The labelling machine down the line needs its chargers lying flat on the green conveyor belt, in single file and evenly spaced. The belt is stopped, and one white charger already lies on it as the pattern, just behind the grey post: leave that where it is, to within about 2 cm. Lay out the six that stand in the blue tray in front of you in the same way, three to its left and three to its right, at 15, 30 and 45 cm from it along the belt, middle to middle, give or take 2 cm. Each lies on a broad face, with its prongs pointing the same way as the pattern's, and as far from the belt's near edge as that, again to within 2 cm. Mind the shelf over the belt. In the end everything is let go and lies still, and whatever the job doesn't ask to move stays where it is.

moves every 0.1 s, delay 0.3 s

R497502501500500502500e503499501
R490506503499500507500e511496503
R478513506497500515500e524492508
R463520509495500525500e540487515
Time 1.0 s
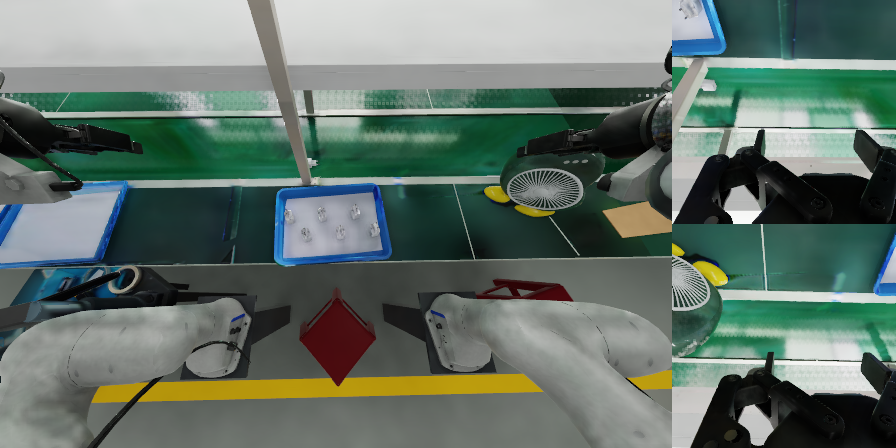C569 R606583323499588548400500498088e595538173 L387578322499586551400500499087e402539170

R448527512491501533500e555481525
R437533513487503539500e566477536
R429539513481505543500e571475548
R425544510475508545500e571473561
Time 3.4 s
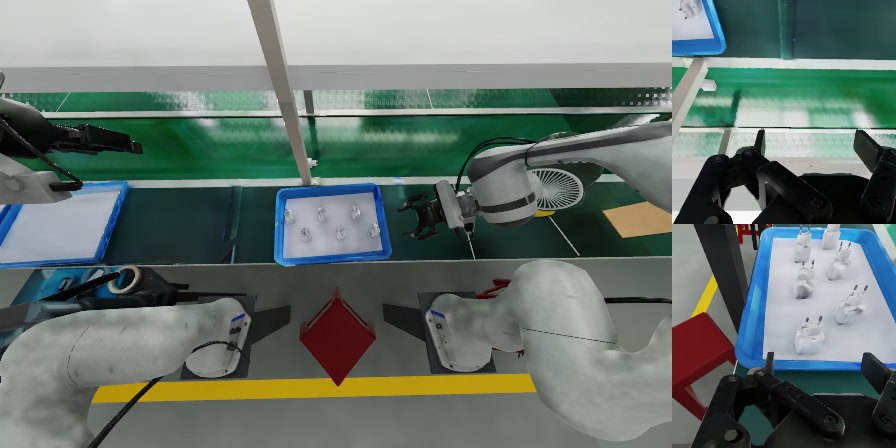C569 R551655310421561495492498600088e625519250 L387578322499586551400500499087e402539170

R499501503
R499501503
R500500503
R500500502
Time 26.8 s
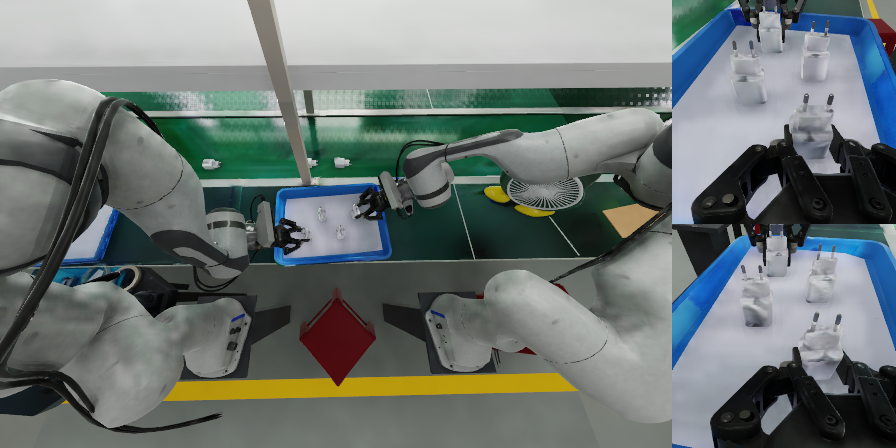C569 R516674329416551481478500597039e635557295 L471674305584551520523500403039e424524270

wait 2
R501494500502499499490 L498497501500500502490
R501488500504497499490 L498492501
R502476504510493500490 L497483503499500504490
R503464507515489500490 L495473505499500505490
R507457516524483501490 L488464512499500506490
R512456523530479501490 L483455517498501504490
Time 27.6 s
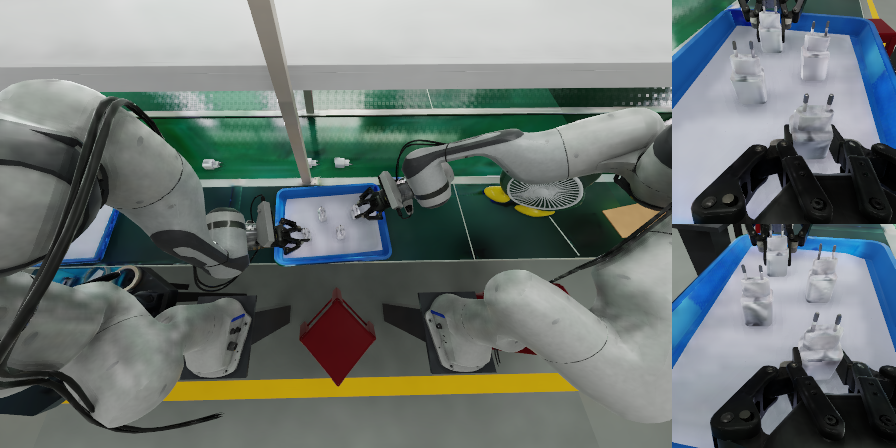C569 R516673329417552481476498597039e635556294 L471674306583552520523501403039e423523268

R517464530536475501490 L473455527498500504490
R518472533540473501490 L463459537498499504490
R517480534543472501490 L455468545498499508490
R515485533543471501490 L452477549498500511490
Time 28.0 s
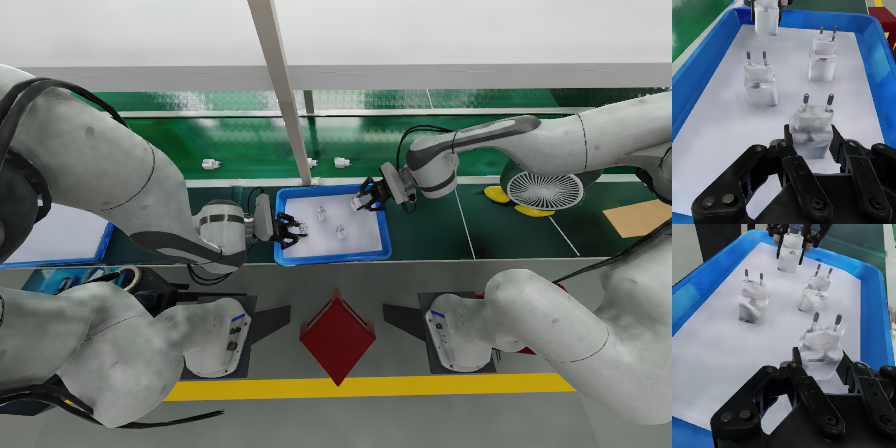C569 R518663336420557480460475588039e633550291 L467667311580557518521502402039e417519263

R512488531544471501490 L451485552497500517490
R511490531545472501490 L451491553496501521490
R510492531546473501490 L451494554495501526490
R509492531546473501490 L451495556495501529490
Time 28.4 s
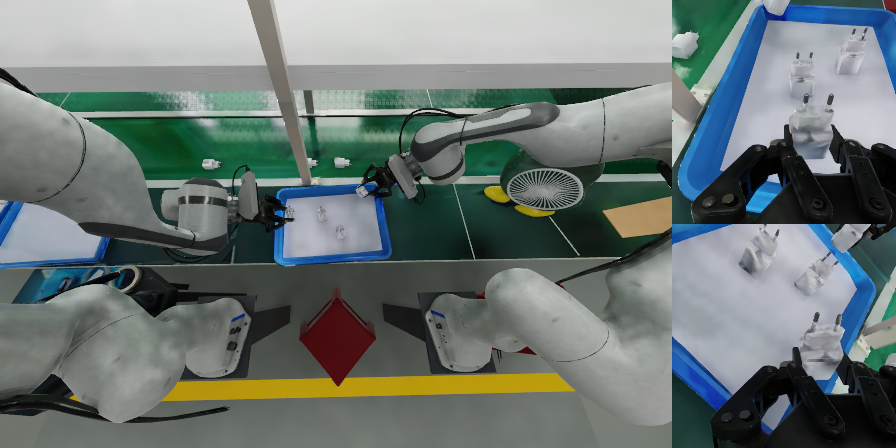C569 R523660347426566484438445556039e633546289 L453661325574565518520504402039e411516259

R508492530546473501490 L450500557496501532490
R507492531545473500490 L450504557497500533490
R507493531544471499490 L451511557500500534490
R507494531543470498490 L452516557502499535490
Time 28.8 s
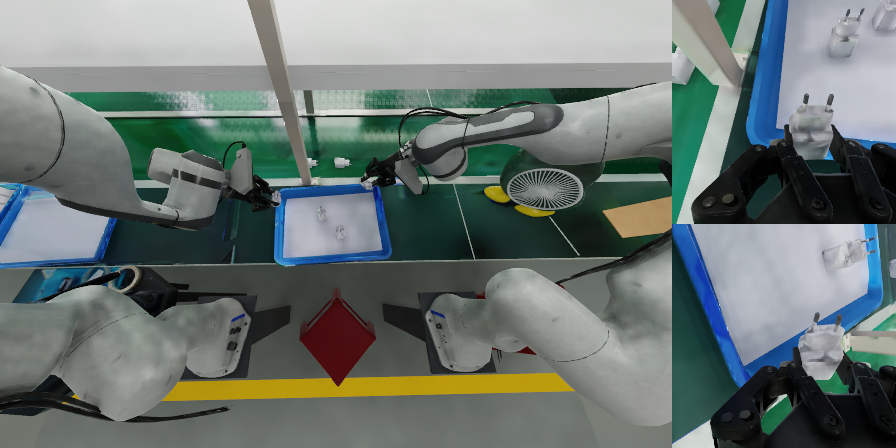C569 R527660357432573495427432509039e633547289 L438661341554583512515505401039e411517260

R507497533542469496490 L453520558506498535490
R507500535541468494490 L453522560509497536490
R507505537540467492490 L452519561512496535490
R505509539540466490490 L451515563515496535490
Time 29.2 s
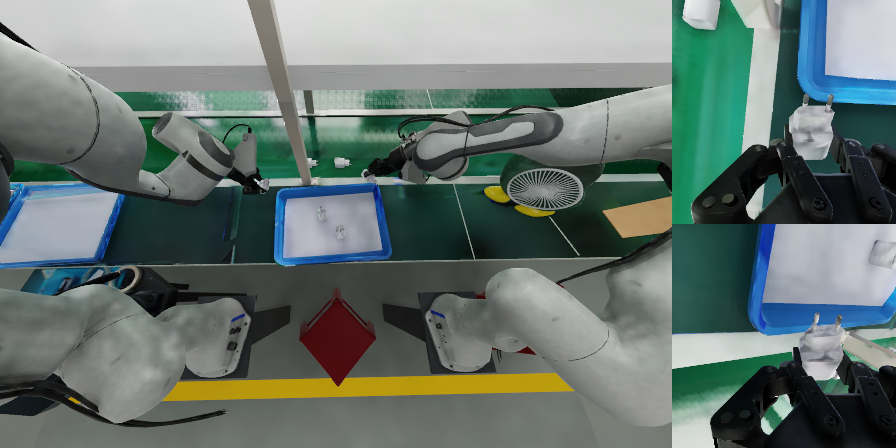C569 R531660365436576506428442461039e634548290 L423665356523597512510510401039e417521267

R504512542539465489490 L451507565515495534490
R504514544538464489490 L450502567514494534490
R505515547536464488490 L453499566510494532490
R506515550535463488490 L455497566506495531490
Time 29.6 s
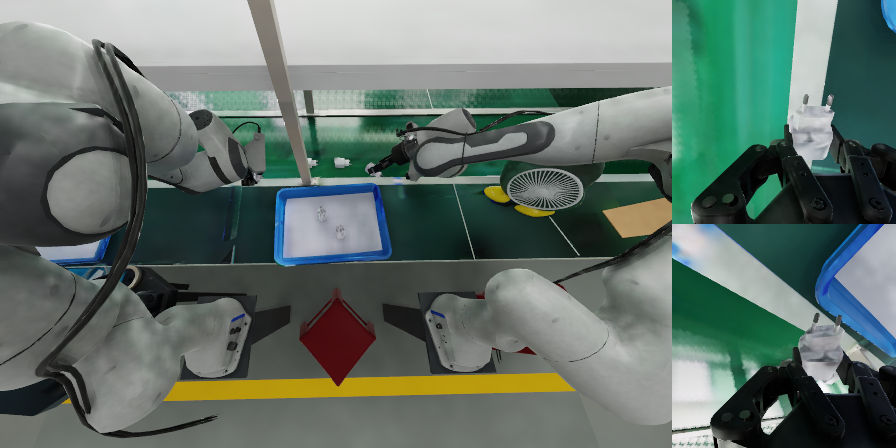C569 R536664375442580515443473423039e634551292 L409671371489597523506523403039e431532276

R505515548528465490490 L463501557497496526490
R504516546522466492490 L469504548489496522490
R501517536507473495490 L478504536483497516490
R498518529495478498490 L485502527480497511490
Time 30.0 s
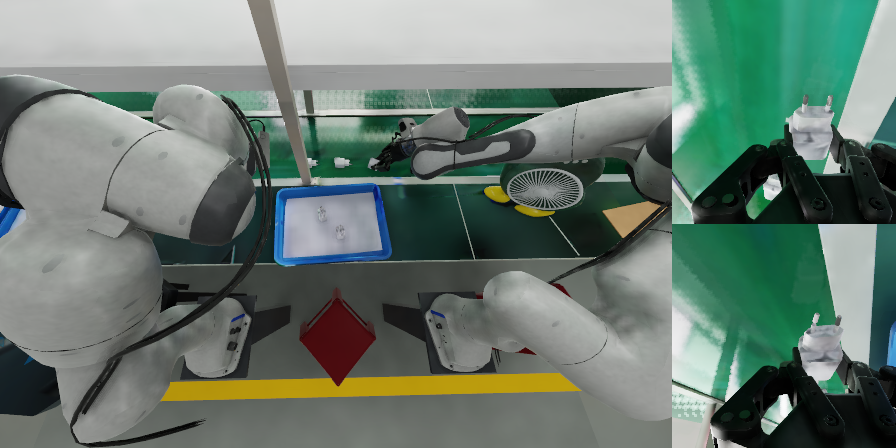C569 R540669386448583521473507404039e632557297 L396674386462589525501528404039e447548283

R492511521489485502490 L490497520483497507490
R487504516487491505490 L493492516486497504490
R485497512491495507490 L496489513492498502490
R485494509496496507490 L498488510496499501490
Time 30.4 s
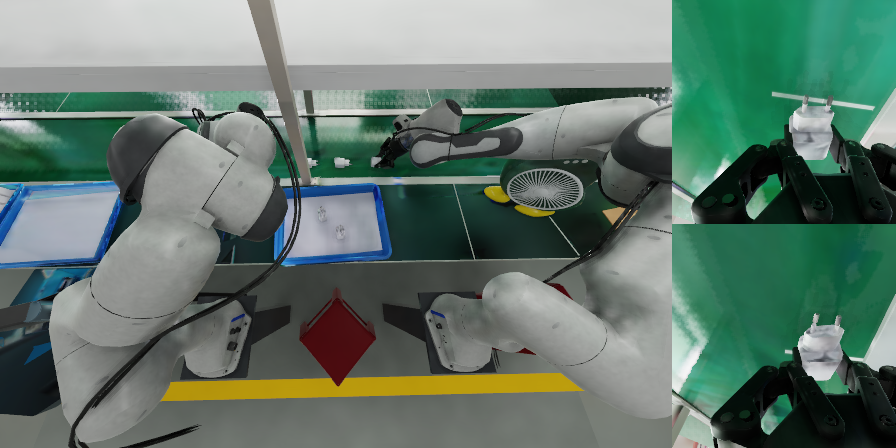C569 R544677393454588508496507400039e632566301 L391679391450586506499507400039e452562289

R485491507499497507490 L499488508
R487490505500497507490 L500488506
R488489504501497506490 L500488506
R488489503501497506490 L500488506
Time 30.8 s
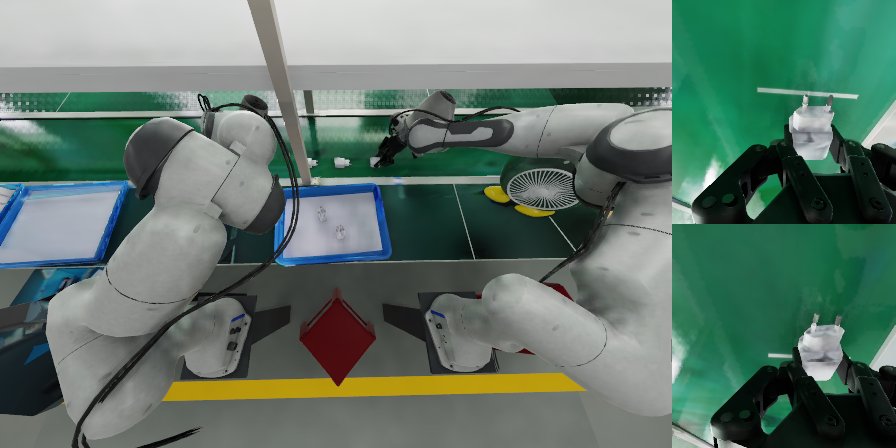C569 R544679395453588500498499400039e630572304 L390680393448586500500500400039e450566293

R490491503501497505490 L500488505
R493493502501498504490 L500490503
R497496501 L501492500
L502495498
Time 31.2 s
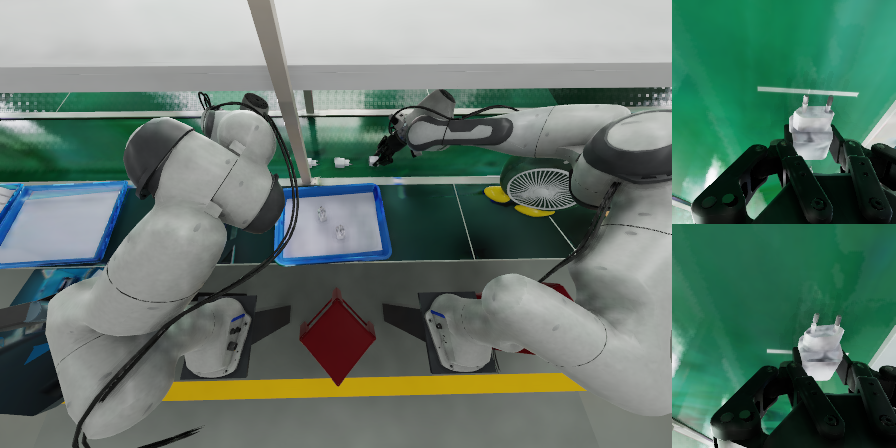C569 R541677396450587499500499400039e630573305 L390678395447585500499499400039e449566293

L503497497
R502500499 L502499497
R502500499 L501501496
L501502496
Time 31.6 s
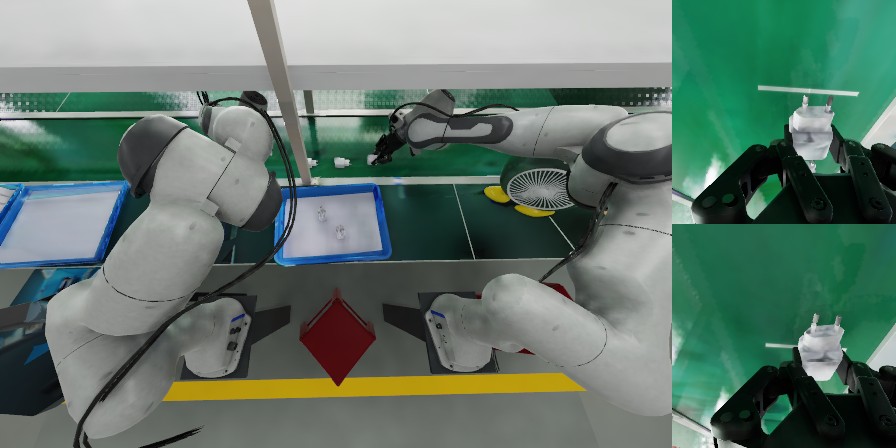C569 R540676396448586499501499400039e630573305 L390676395448585500500500400039e449566293

L500502496
L500501497
hold
hold
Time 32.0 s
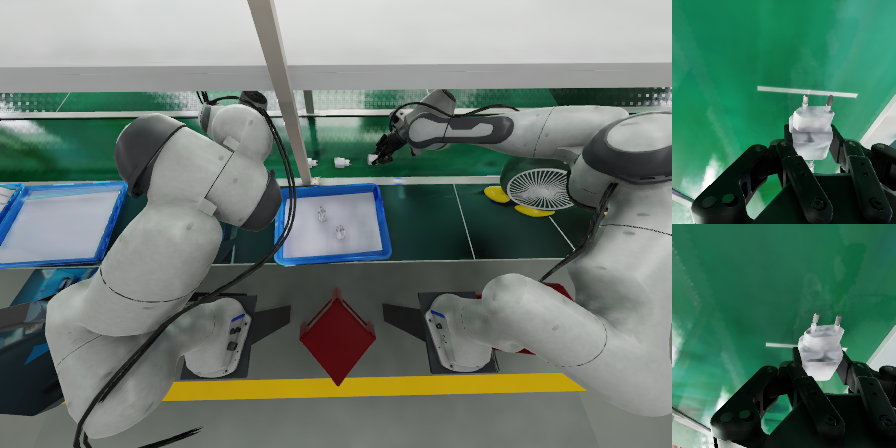C569 R541676396448586499501500400039e630574305 L390677395448585499501500400039e448565293

hold
hold
hold
hold
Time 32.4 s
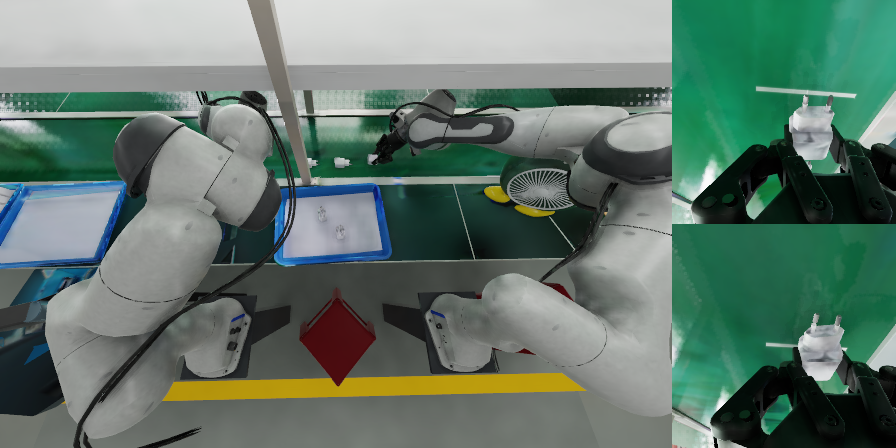C569 R540676396448585499501500400039e630574305 L390677394448586499501499400039e448565293

hold
hold
L499500502
L499500502
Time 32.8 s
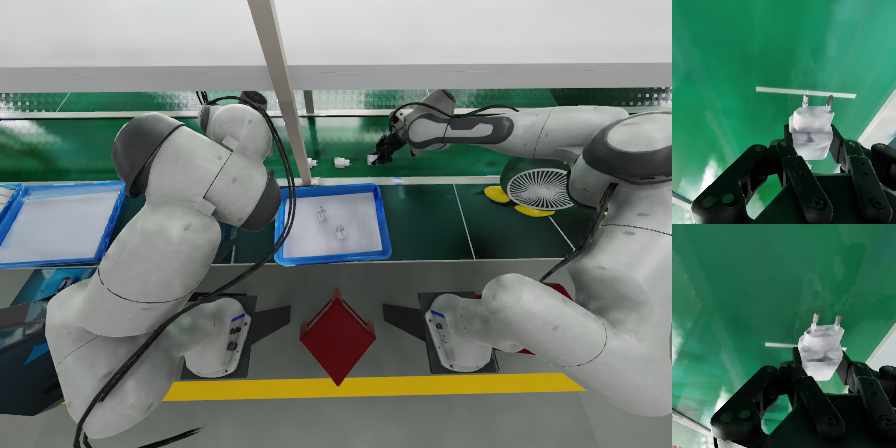C569 R540677396448585499501499400039e630574305 L390676394448586499501499400039e448564293

hold
hold
hold
R500503500 L499504501
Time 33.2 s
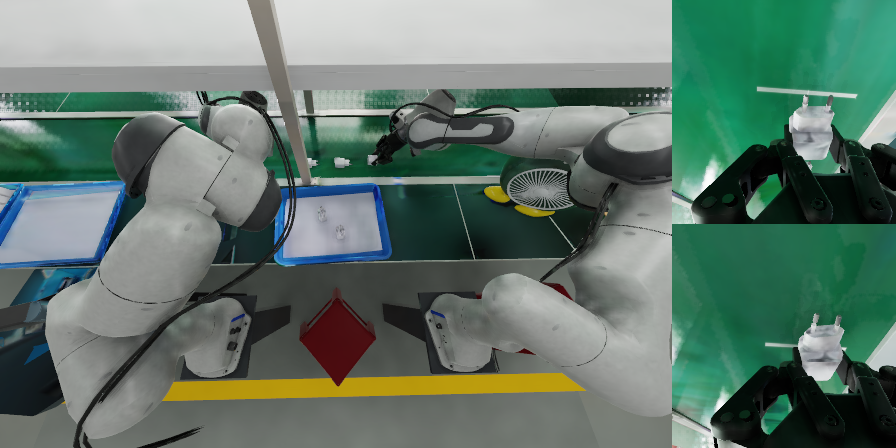C569 R540677396448585499501499400039e631574304 L390677394448586500501500400039e449564293

R500506500 L499507501
R501508501 L499509501
R501510501 L499511501
R501510502501500499533 L498511501500500500534
R501510502501500499533 L498510502500500500534
R500505503505501500533 L498506503503499500534
R500500503510502500526 L498504504507499500526
R499491497514507501517 L499499502513499499517
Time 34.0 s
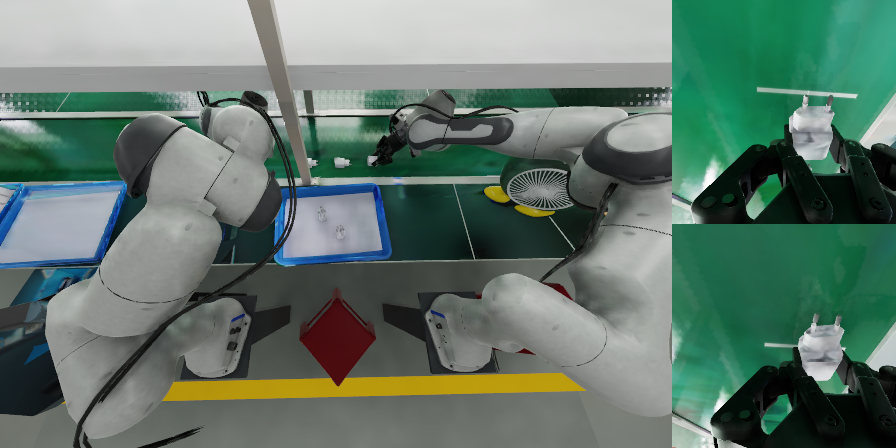C569 R540677395448585498501499400046e631574304 L391678394448586499500499400046e449565293

R500483489515512502508 L500494498518500498509
R499476472506520503500 L505486489522500494500
R499471457497526505500 L509479481524499491500
R497470446484530506500 L518476470520499485500
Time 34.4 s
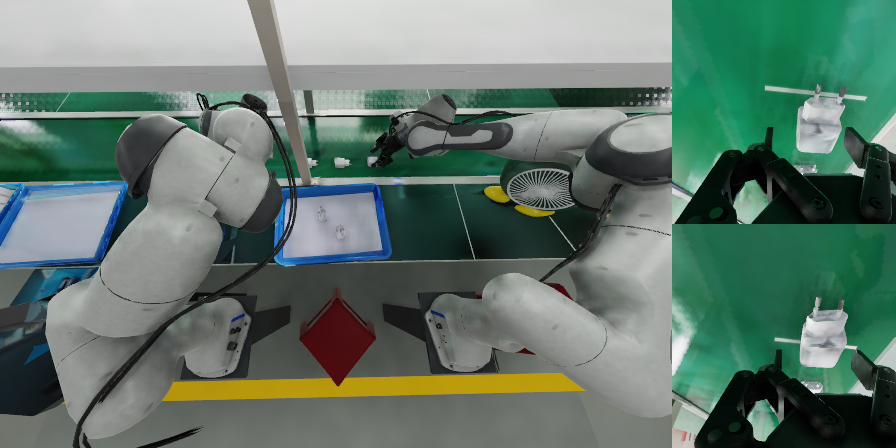C569 R538675397444582511496511401072e633571303 L390678397448585509499510401072e450563291

R496470440476533507500 L524475461516500482500
R496472441469534508500 L535478453507501477500
R495473444465534509500 L544481448500503473500
R496479449463533509500 L551482447494505469500
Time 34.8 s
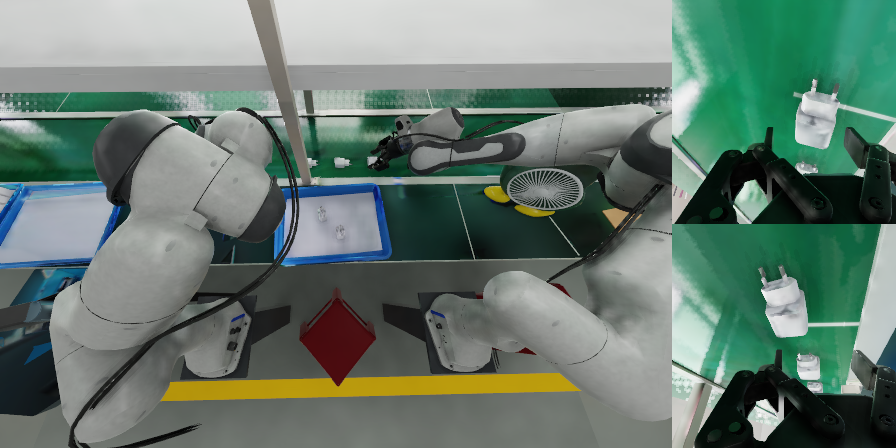C569 R534667385440578519469500405072e635562297 L393673393455584530499533406072e450554285

R496484453461532508500 L554481449491506467500
R495491455460531508500 L552477451489506466500
R494495458459530507500 L550473452487505466500
R492497460458530506500 L550470452487504466500
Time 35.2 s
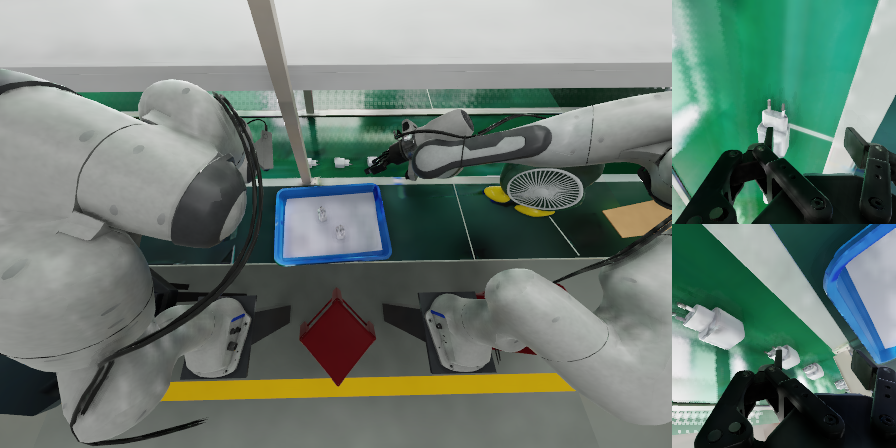C569 R531659370436576512443464426072e636552291 L408671379478593529505531405072e439538278

R492498461458530505500 L550470452487503466500
R491498462457529503500 L551473453490502466500
R491499462456528501500 L551478453492501466500
R491498462455527500500 L550484455495501466500
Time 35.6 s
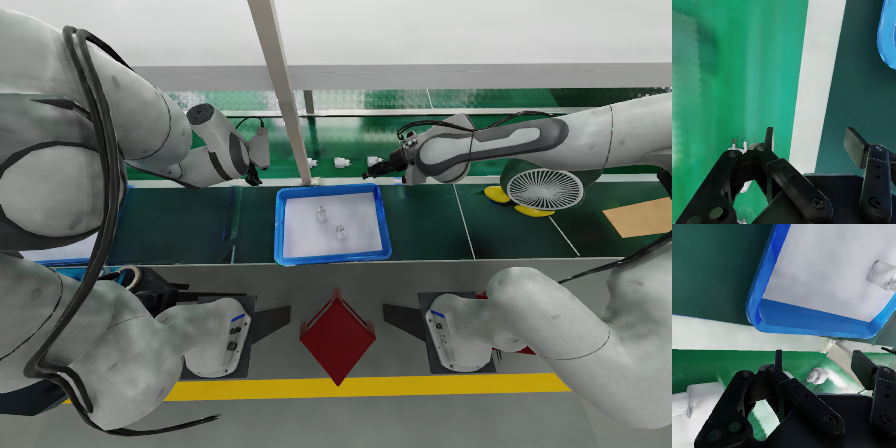C569 R528658358431573501432436466072e638549288 L423665366510598518510517402072e422525271

R491498463455526498500 L549489457498500467500
R491498462455527498500 L548493459500499467500
R490498461456527497500 L548495461502498468500
R488498457456528496500e489484494 L549496461504498468500
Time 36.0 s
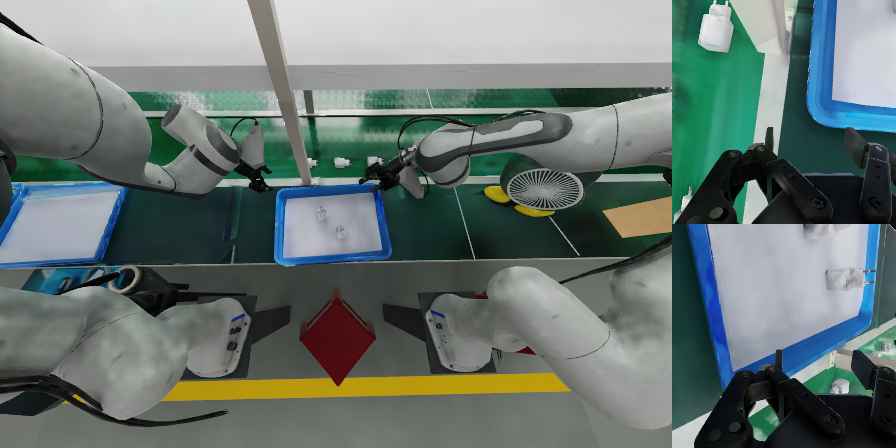C569 R524658346427568488431429515072e637547287 L438659353541591511514505401072e414519265

R487498455456528496500 L550495462505497468500
R487498452456528496500 L550494463506497469500
R487497450457529496500 L549493464506496471500
R488496451459528496500 L543493469506496474500
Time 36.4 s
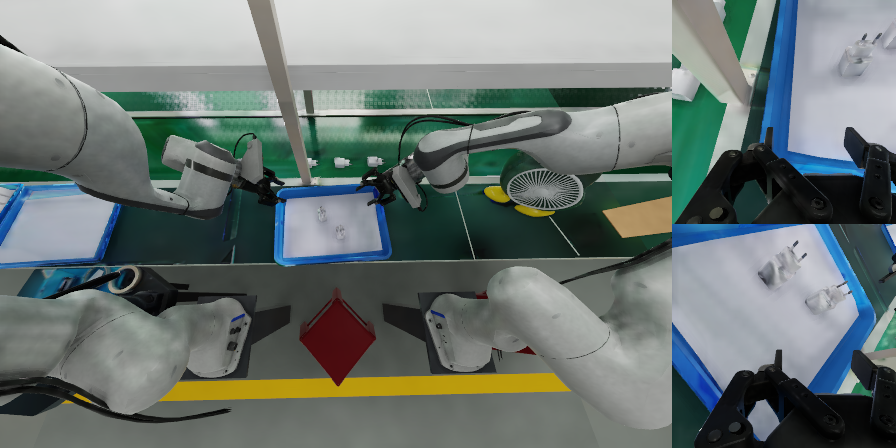C569 R519658332423560480443450565072e636545286 L456659338569571512517500401072e412518262

R488497452462527496500 L538493474506496477500
R491497461469522496500 L528495484506496482500
R492497470475518497500 L520497492505496487500
R494496484484513498500 L510500502504496492500
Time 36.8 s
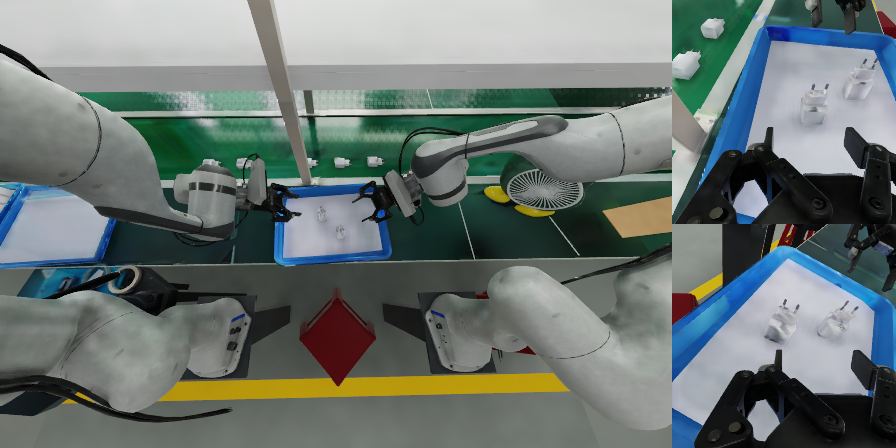C569 R515658318419554477461479590072e636544284 L469657326584553514518498402072e412518263

R495496495490509500500 L504500508504496495500
R496496502494506501500 L501501512504496496500
R496496505496504501500e502504502 L500501513504496497500
R495496505496504501500 L499502512504496497500
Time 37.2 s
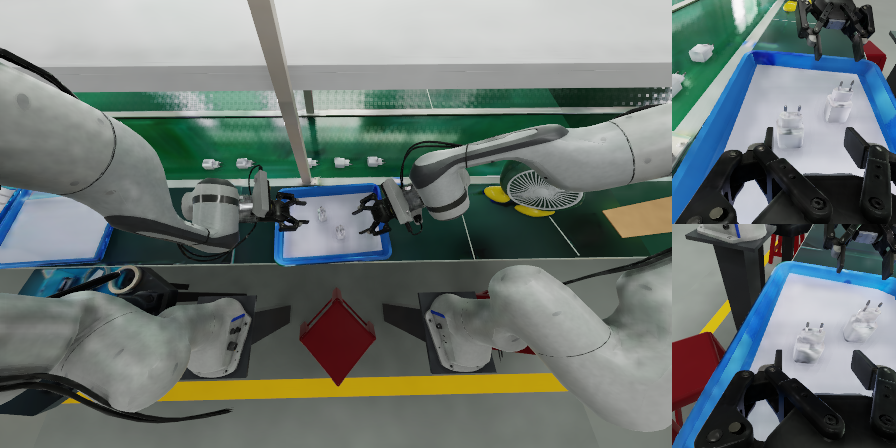C569 R514658309418553478472497596072e637543283 L474657321588545515518497402072e413518263

R495496505497503501500 L499502512503496498500
R495496505497503501500 L499503509503497498500
R496497505 L500503507
R497498504 L501502505
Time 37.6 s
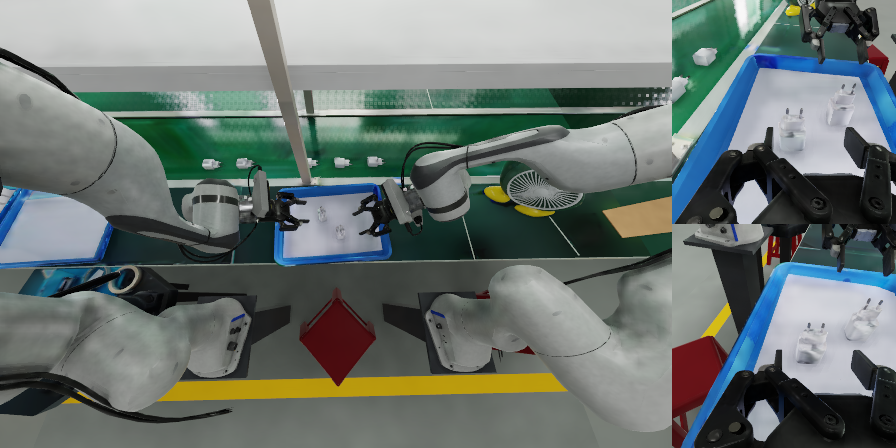C569 R514657309418553478474499597072e638543283 L473656322588544517520499402072e413519264

R498499503 L501501504
R499500502 L502500503
L501499502
hold
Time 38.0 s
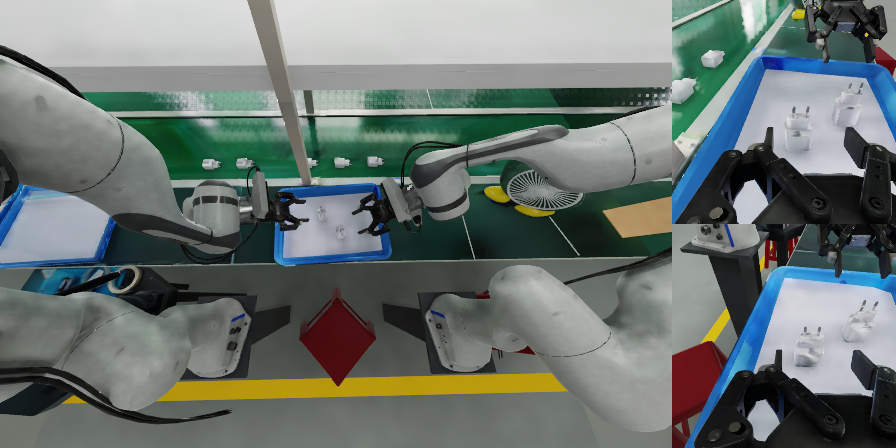C569 R513657310417552479476501597072e638544283 L473657323589542520522500402072e413519265

hold
hold
hold
R495508498501498500500 L505507500
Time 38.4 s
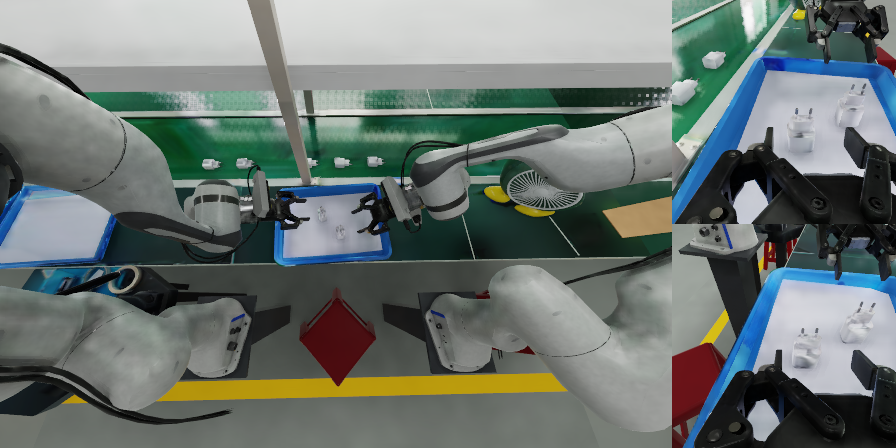C569 R513657311417551479476501597072e638545284 L474657324589542520521501402072e414520267

R490515498501496500500 L511515502
R483526496501496500500 L518526503
R478531496501495500500 L522533505499500501500
R477532495501495501500 L523535505
R480526497502496502500 L519531504
R484522499502497502500 L516526504
R488518500503498502500 L513521504
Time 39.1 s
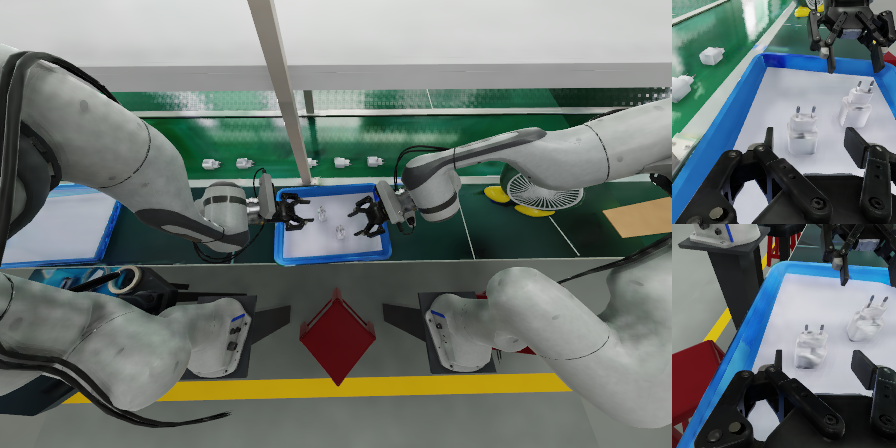C569 R508663309418552476474502596072e634549290 L478663325588542520523499403072e417523272

R491516500503498502500 L511517504
R492514500503498502500 L510515503
R493513500503498502500 L509513502
R493512500503498501500 L509512501
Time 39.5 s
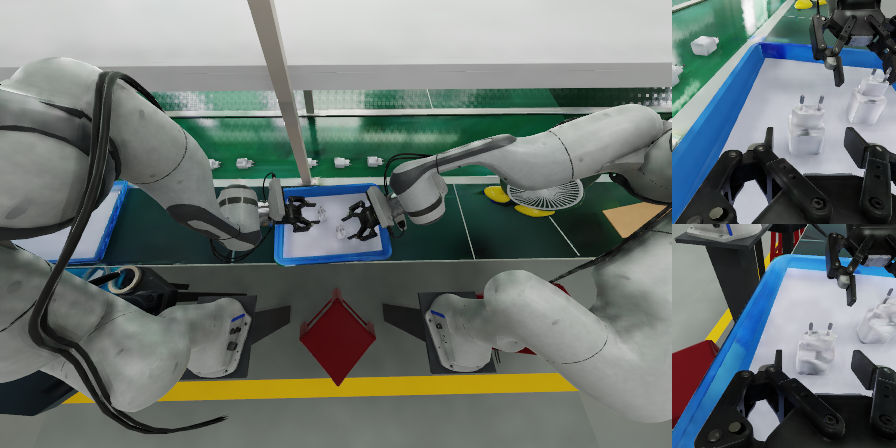C569 R504669308418552476473503596072e632555296 L482670326588543520522499403072e421528278

R495510500503498501500 L507509500
R495510500503497501500 L507508500
R495510500503497501500 L507508500
R496509500503497501500 L506507500
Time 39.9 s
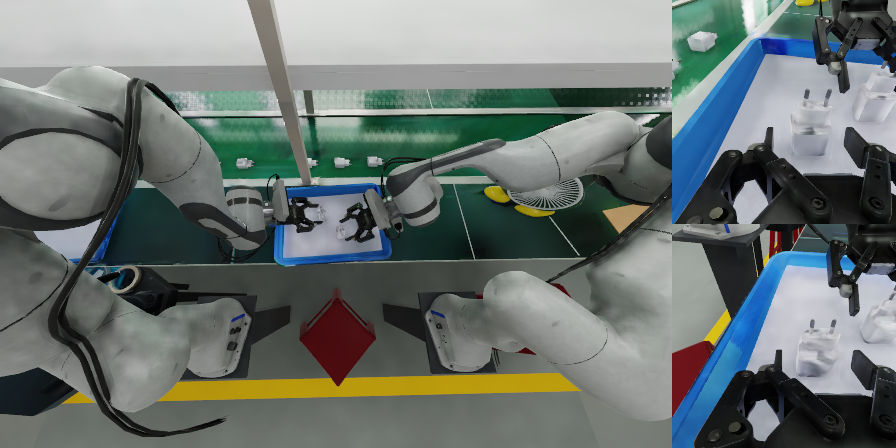C569 R502671308418552476473503596072e631559298 L484673327588543520522499403072e423531280

R497507500503498501500 L504505500
R499505500503498501500 L503504499
R500504501503498501500 L502502499
R500504501503497501500 L502502499
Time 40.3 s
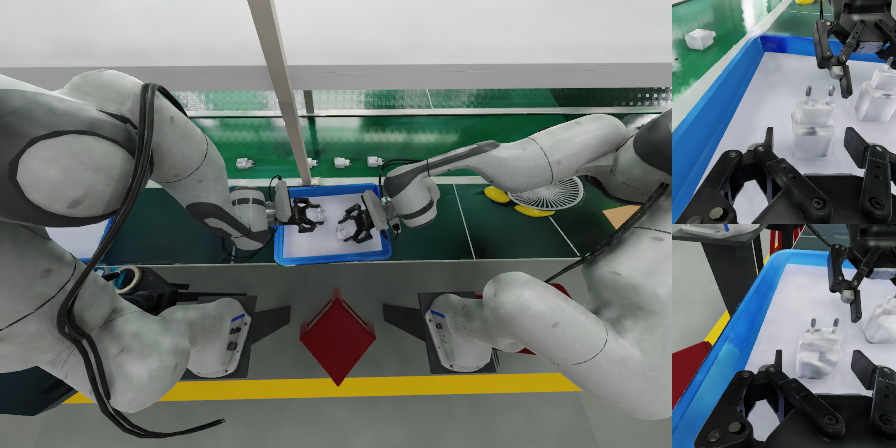C569 R501673307418551475473503596072e631561300 L485674327588543520522499403072e424532282

R501504501504497501460 L502501499501500500460
R500503501503498501460 L502501499501500500460
R500502500502498500460 L501501499501500500460
R499501500501499500460 L499501500501500500460
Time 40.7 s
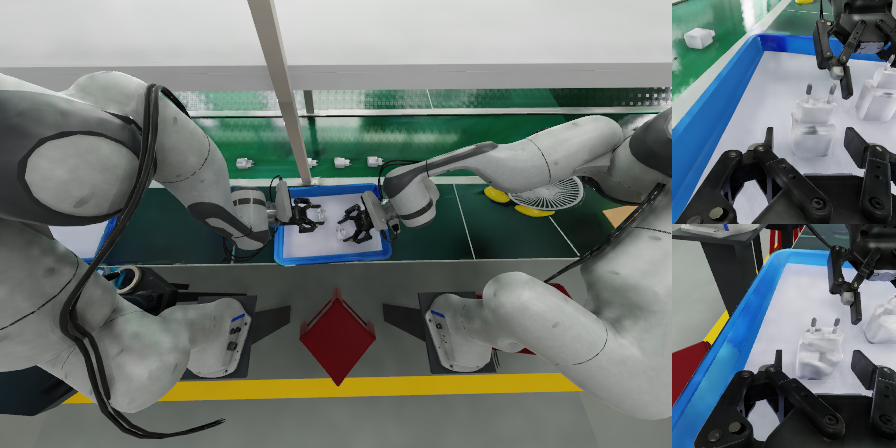C569 R501673308418551476472502596070e631562300 L486675327588543520522499403070e424532282

R499501500500500500460 L498500501500500500460
R500500500500500500460 L498500501500500500460
R500500500500500500461 L498500500500500500461
R500500499500500500461 L499500500500500500461
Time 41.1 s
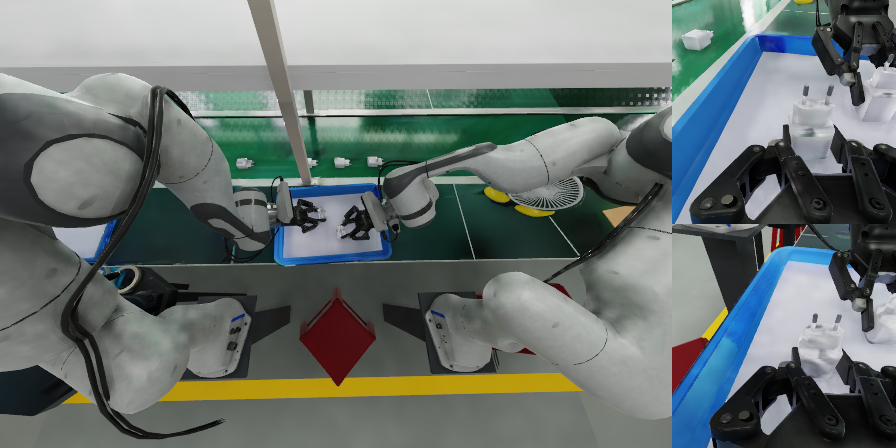C569 R501674308418551475471500596039e631562300 L486675327588542520522500402039e425533282

R500500499500500500461 L499500500500500500461
hold
hold
hold
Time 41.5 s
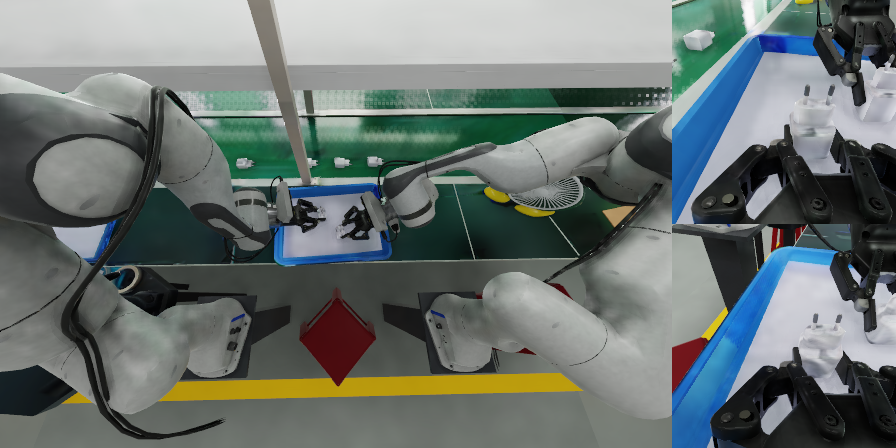C569 R501674308418551475471500596039e631562300 L486675327588542520522500403039e425532281

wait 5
R501494500502499500490 L499494499500500501490
R501487500503498500490 L499488500500500503490
R506475505509494500490 L493477504500501506490
R511463510514490500490 L488467507501502509490
R525458522522484500490 L474459518500503515490
R539458529527480500490 L461455526500503520490
R553468538533476499490 L446460539500503525490
R560477544536473499490 L437467549501502529490
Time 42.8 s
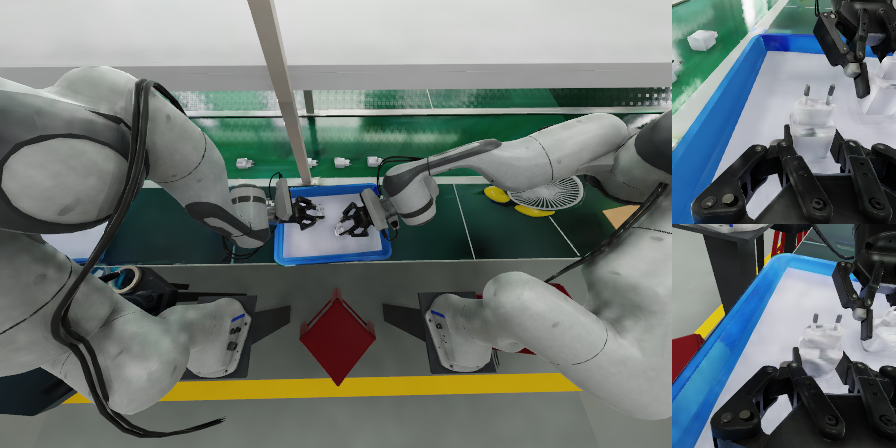C569 R500667312418552476465487593039e631558297 L483671330585548519520504402039e423529277

R560486547538471499490 L432479556502501533490
R556491548538471499490 L431489560502501535490
R552495546539471500490 L432497561504500536490
R549497545539471500490 L433502562505499537490
